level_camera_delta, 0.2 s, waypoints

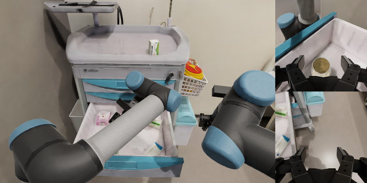R 267 439 414, 11 89 45, 97 0 -23, 60. L -111 596 513, -63 61 -49, -61 0 79, 70. Camera 1270, 0 56 83, 100 0 0

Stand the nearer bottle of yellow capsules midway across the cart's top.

R500548472497506501499 L500500500500500500500
